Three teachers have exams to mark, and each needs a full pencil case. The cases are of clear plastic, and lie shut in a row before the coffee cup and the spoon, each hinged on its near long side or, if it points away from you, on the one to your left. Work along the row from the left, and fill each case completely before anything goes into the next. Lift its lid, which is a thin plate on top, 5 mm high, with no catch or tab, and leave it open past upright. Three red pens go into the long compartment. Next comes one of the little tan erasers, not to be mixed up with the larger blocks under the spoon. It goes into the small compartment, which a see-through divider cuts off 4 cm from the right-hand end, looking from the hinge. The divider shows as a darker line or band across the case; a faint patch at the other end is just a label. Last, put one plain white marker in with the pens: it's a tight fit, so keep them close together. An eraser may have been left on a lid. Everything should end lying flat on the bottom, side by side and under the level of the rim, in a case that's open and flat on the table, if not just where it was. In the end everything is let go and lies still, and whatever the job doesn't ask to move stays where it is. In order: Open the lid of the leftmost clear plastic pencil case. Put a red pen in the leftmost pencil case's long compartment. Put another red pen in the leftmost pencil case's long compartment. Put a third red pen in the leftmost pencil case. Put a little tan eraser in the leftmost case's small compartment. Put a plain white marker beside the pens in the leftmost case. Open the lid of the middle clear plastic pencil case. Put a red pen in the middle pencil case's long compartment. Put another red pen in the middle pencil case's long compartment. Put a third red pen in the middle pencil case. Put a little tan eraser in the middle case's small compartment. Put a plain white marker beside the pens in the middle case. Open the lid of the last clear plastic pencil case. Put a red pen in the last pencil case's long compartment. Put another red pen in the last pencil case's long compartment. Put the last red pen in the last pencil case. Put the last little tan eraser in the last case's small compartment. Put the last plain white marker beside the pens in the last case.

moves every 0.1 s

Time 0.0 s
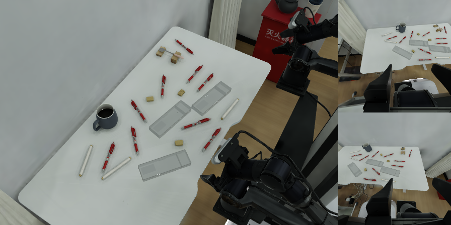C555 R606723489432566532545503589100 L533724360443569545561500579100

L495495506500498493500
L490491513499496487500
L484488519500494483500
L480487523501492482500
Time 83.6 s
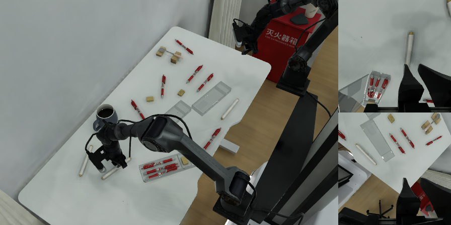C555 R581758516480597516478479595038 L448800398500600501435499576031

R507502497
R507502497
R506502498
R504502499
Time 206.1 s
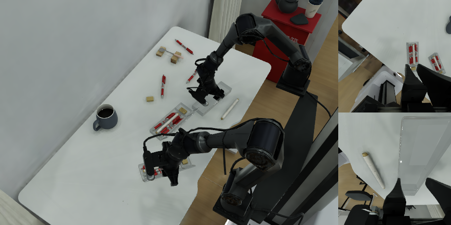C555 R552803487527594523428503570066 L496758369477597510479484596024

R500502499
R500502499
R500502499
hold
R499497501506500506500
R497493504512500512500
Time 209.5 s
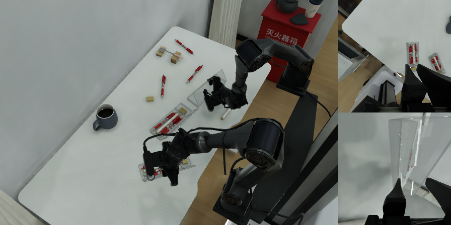C555 R550796496469552579459417539066 L496758369477597510479484596024

hold
hold
hold
hold
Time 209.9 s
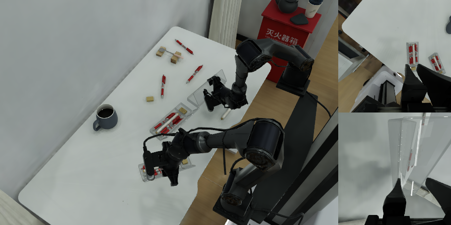C555 R550796496469552579459417539066 L496758369477597510479484596024

R500500500500500500515
R500500500500500500515
R500500500500500500509
hold
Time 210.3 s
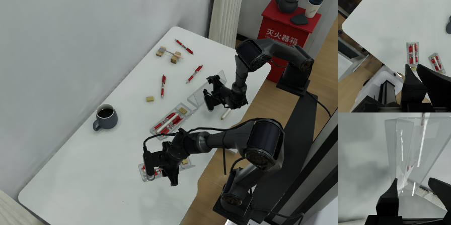C555 R550795496469552579459417538080 L496758369477597510479484596024

hold
hold
R498505502495501495500
R496509504490501491500
R496511505485501486500
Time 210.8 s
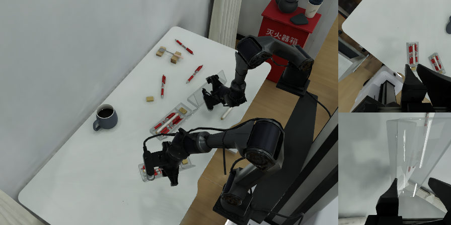C555 R549796496471556578456420541080 L496758369477597510479484596024

R497512505482501484500
R497511502481500483500
R497511500481501483500
R498509497481501483500
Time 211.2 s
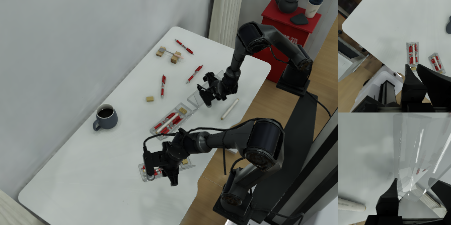C555 R549799498486576564441442556080 L496758369477597510479484596024

R500506495481501483500
R499501495480500483488
R497498496480500484488
R495496498480500484481
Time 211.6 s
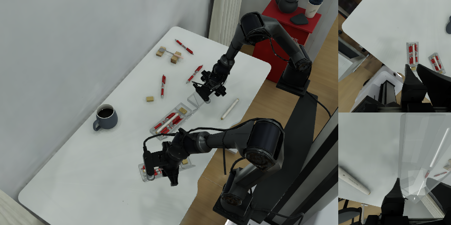C555 R550799497504588548432467565065 L496758369477597510479484596024

R495496499481500484486
R496497499481500484482
R498497499481500484488
R499499499481500483486
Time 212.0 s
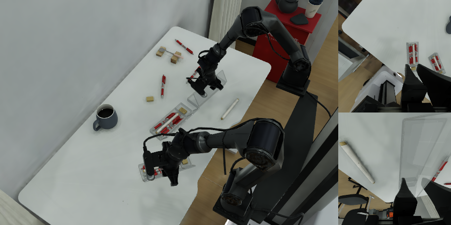C555 R549797497518593532429490570045 L496758369477597510479484596024

R500501499481500483490
R501502499487500488485
R501503499493500494489
R499504500497501498495
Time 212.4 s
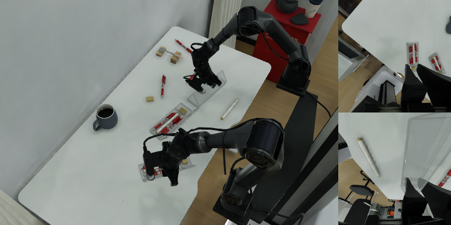C555 R550796497533593517429512569026 L496758369477597510479484596024

R498504501
R497504501
R496504501
R499500498505500507494
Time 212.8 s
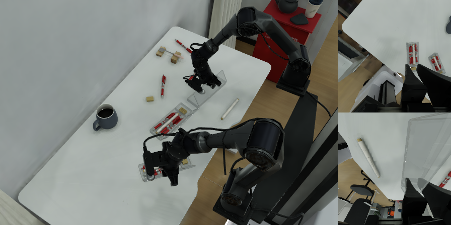C555 R550797496533593517429513569024 L496758369477597510479484596024

R502495495511500513494
R505492492516500518492
R505490489517499519494
R505492488517499520492
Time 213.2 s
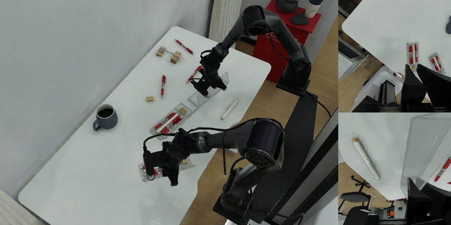C555 R553795495521593530429493570016 L496758369477597510479484596024

R506494488517499520494
R503496491511499515500
R502498492509499513500
R503499493508499511500
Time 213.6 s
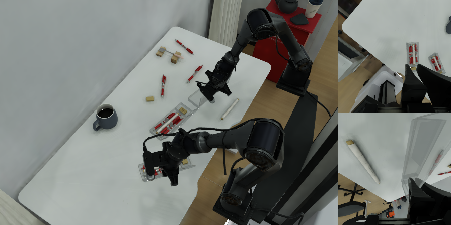C555 R556794492505588546432469566010 L496758369477597510479484596024

R505500492509500511500
R505500493507499509500
R505501494507499508500
R507502496508499508500
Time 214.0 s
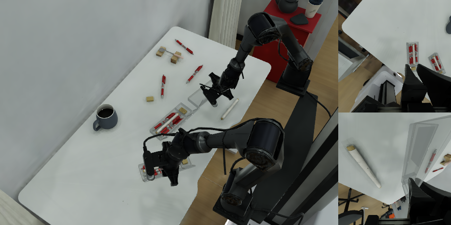C555 R556794490496585553436458564010 L496758369477597510479484596024

R508503496510499509500
R508503496509499508500
R506502498506499505500
R504501500504499503500
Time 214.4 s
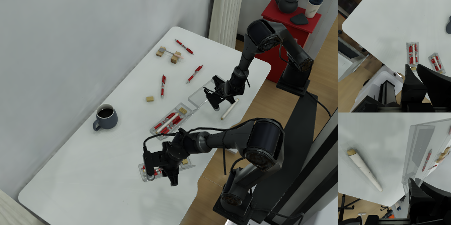C555 R557795488488579560440446559010 L496758369477597510479484596024

R503500501
R503500501
R504500501
R504500501
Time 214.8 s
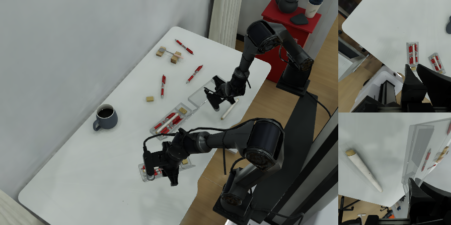C555 R558795488488578561441445559010 L496758369477597510479484596024

R503500501
hold
hold
hold
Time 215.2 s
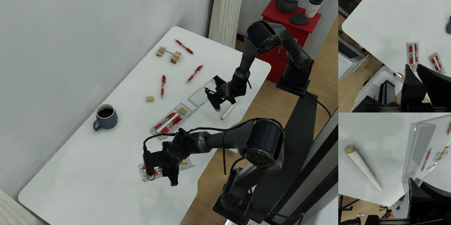C555 R558795488487578561440445558010 L496758369477597510479484596024

hold
R500499500499500500508
R500498499499500500508
R501491494499501500505
R501484488
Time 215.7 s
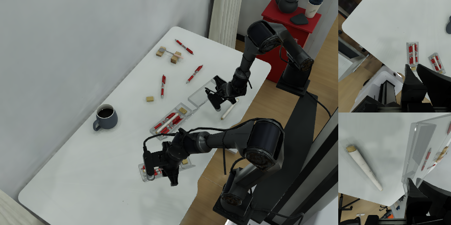C555 R558794487487578561440445558017 L496758369477597510479484596024

R502475480
R503470476
R501468487498503502500
R499469499497506503500
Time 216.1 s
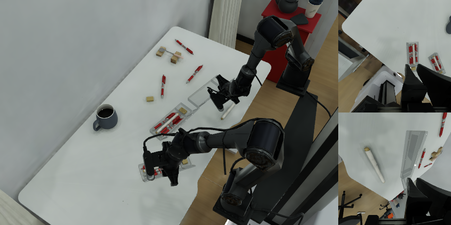C555 R559785482487578561440445558017 L496758369477597510479484596024

R493475514495510507500
R489480526493512509500
R485487534492514511507
R481493535491514513507
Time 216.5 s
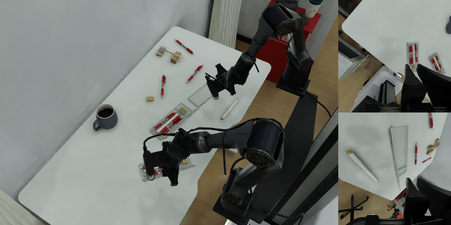C555 R557779491489580558454444569022 L496758369477597510479484596024

R479499535491515513500
R480503536491515513500
R478503536491515513500
R475503536490515514500
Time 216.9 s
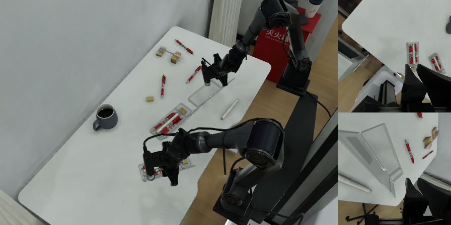C555 R553780502489583554471445578024 L496758369477597510479484596024

R475503536490515514506
R476504536490515513506
R475504537491515513500
R475504537491515512500
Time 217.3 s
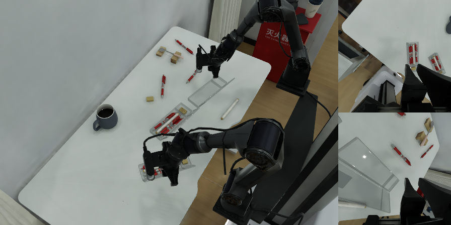C555 R548782514488587549493450587029 L496758369477597510479484596024

R475504538491515512500
R476504538491515512500
R477506538490516512500
R477507537490516512500
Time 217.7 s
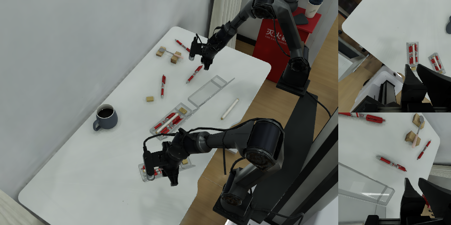C555 R541785528486589543516459590029 L496758369477597510479484596024

R476507538491516512500
R476507538491516512500
R477507539491516511500
R477507539492516511500
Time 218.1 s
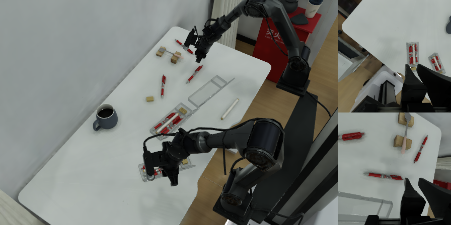C555 R537789539487591538535468588029 L496758369477597510479484596024

R477507540492516511500
R476506540492516511500
R477505541492516511500
R478505542492516510500
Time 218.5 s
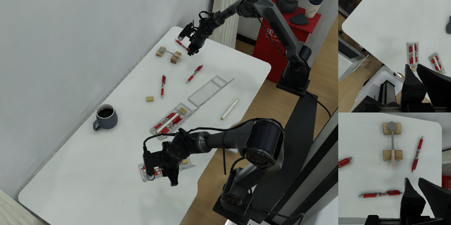C555 R530794553484594531555482581029 L496758369477597510479484596024

R480505541492516509500
R482504538493515508500
R486501527496510507500
R487499524497508506500
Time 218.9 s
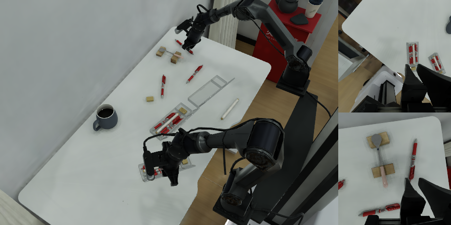C555 R526798562484595526568491573029 L496758369477597510479484596024

R487499523498507506500
R487499523498507506500
R490497519499505505500
R491496517499504504500
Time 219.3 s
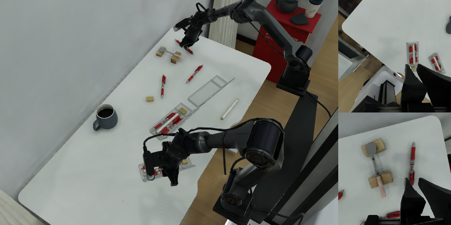C555 R524800566484596524573495569029 L496758369477597510479484596024

R491495516500504504500
R491495516500504505500
R491495515500504505500
R492495516500504505500
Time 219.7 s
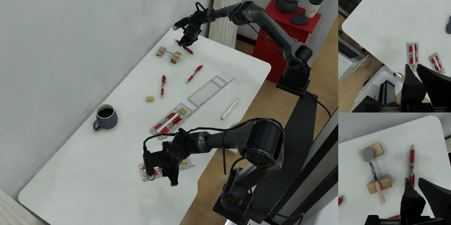C555 R523801569484596523575497566029 L496758369477597510479484596024

R492495516500504505500
R493494514500503504500
R494493512500502504500
R494492509501501504500
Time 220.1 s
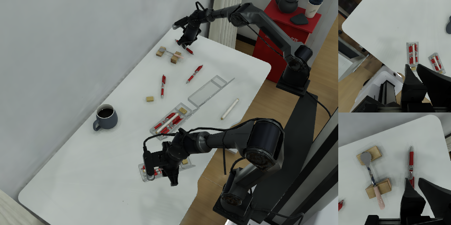C555 R522802570484596522577498564029 L496758369477597510479484596024

R494491509502500504500
R494491509502500504500
R494491509502500504500
R494492508502501503500
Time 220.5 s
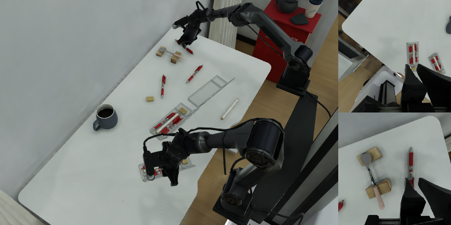C555 R522802571483596522577499564029 L496758369477597510479484596024

R495493507502501503500
R496495504
R498498501
hold
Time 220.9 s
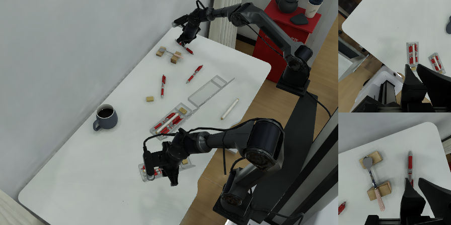C555 R521801573481595524577499564029 L496758369477597510479484596024

hold
hold
R496512507
R493524513
R495526511
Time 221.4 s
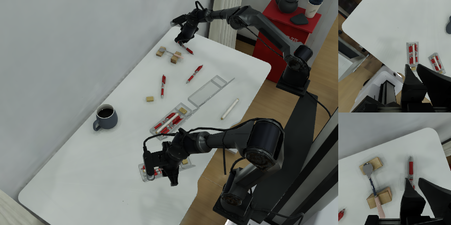C555 R518803576479594526577500563029 L496758369477597510479484596024

R502524504
R504516499498500498500
R503509499
R502507499
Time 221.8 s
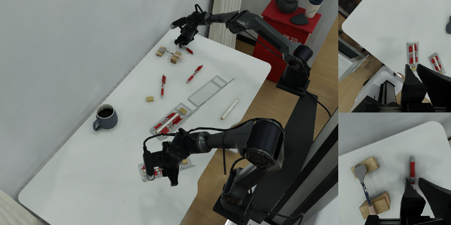C555 R518807577480595525578500563029 L496758369477597510479484596024

R501507499
R502507499
R503506498
R504506497499499498471
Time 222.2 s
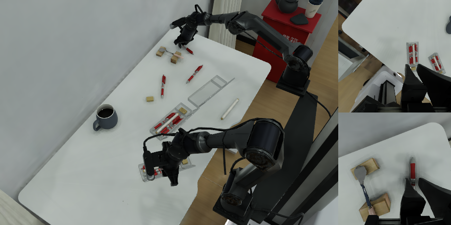C555 R518808577479594525578500563022 L496758369477597510479484596024

R504506497499499498471
R504506497499499498486
R504505497499499498491
R503505498499500498491
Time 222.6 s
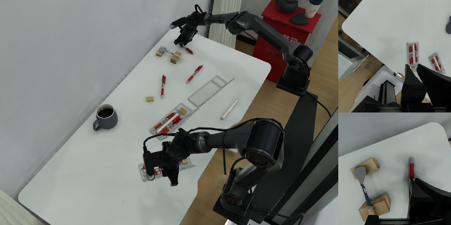C555 R518808577479595525578500563010 L496758369477597510479484596024

R503505498499500498491
R504491492499498498491
R505477485499497498491
R506467479499494498491
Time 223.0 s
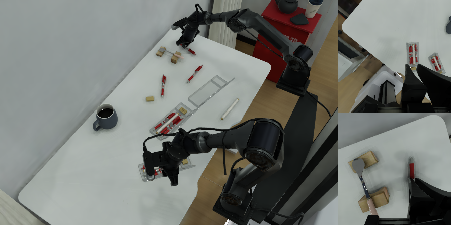C555 R522806574483596522577499564010 L496758369477597510479484596024

R501457480500491499491
R495455479501487501491
R494460476501484501491
R497472469500481499491
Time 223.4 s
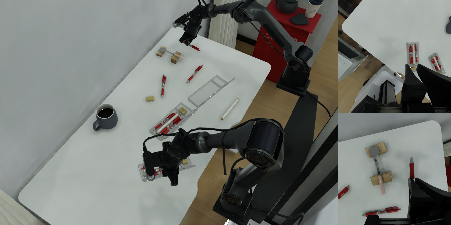C555 R524795567484597518567498574010 L496758369477597510479484596024

R500481465499479499491
R501487461499477499491
R501489460499475499491
R500490460499475500491
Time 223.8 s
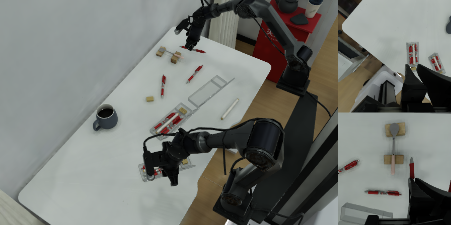C555 R527793554485598509546499589010 L496758369477597510479484596024

R500490460499475500491
R501490460499475501491
R501490460499475502491
R502492460499475502491
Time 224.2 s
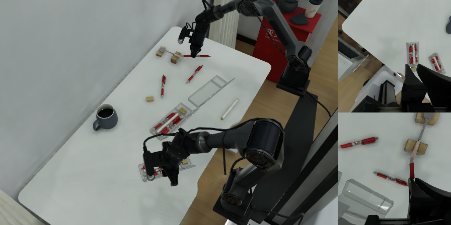C555 R530792540485599500519503598010 L496758369477597510479484596024

R502494460499475502491
R502496459499475503491
R502498459498475504491
R502499460498475504491
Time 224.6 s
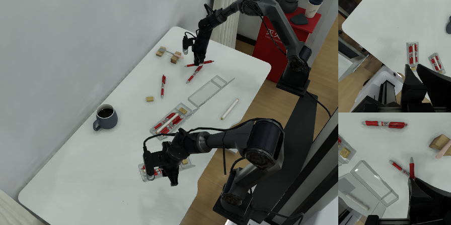C555 R534793527486599491491507599010 L496758369477597510479484596024

R502500460498475504491
R503501460498475505491
R503501459498475506491
R504501459498475506491
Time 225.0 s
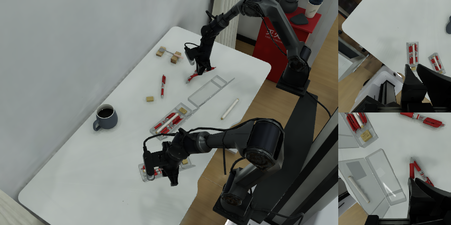C555 R537795513486597482463512592010 L496758369477597510479484596024

R503501462498477506491
R500499474499484505491
R500500478499487505491
R500501480500488505491
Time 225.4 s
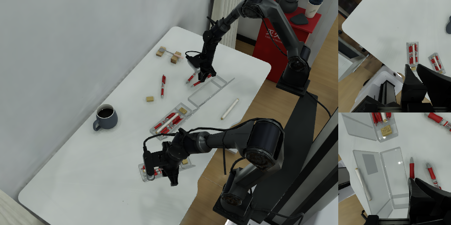C555 R539797504486596477446512583010 L496758369477597510479484596024

R501502480500488504491
R500501484500491503491
R499501487500493503491
R500502488500494503491
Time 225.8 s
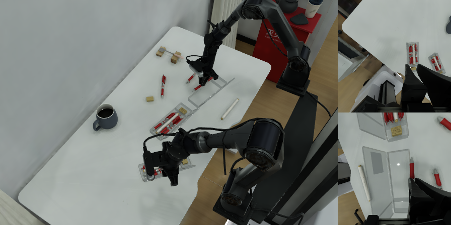C555 R539798499485596474437511577010 L496758369477597510479484596024

R500503489500494503491
R501503489499494502491
R501504489499495501491
R502504489499495501491
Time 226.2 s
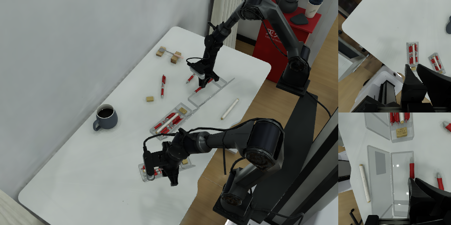C555 R539799497485595473433510573010 L496758369477597510479484596024

R502504490500496501491
R501503492
R500502495
R500501496
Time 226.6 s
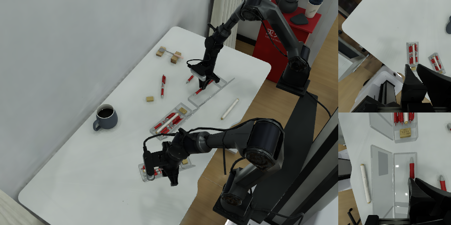C555 R539800495484595472431510571010 L496758369477597510479484596024

R501501497
R501501497
R500500498
hold
